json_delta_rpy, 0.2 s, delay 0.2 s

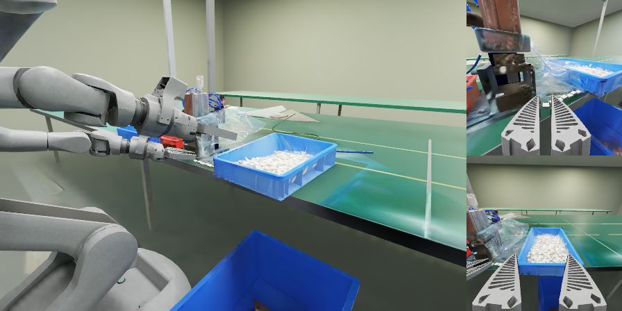R 343 -263 187, 94 -1 -34, -1 -100 0, 119. L 474 18 28, 84 -49 -24, -50 -87 0, 28. Camera -143 -750 342, 72 63 -31, 66 -75 0

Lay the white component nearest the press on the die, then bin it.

{"left": {"position": {"x": 0.5, "y": -0.9, "z": -3.1}, "rotation": {"roll": -0.3, "pitch": 0.3, "yaw": 0.7}}}
